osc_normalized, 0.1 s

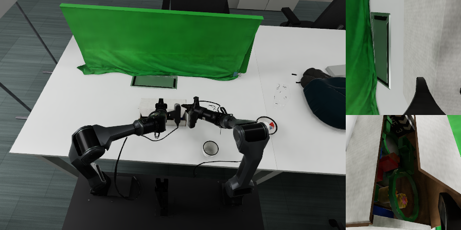R 392 -58 120, 50 80 -33, 51 3 86, 2. L 337 51 150, 71 3 -70, -70 -3 -71, 44. Camera -167 -20 934, 52 2 -85, 7 -100 2

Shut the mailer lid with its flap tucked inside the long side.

[0.000, 0.000, 0.000, 0.000, 0.000, 0.000, 1.00, 0.023, -0.003, -0.019, 0.000, 0.000, 0.000, 0.11]
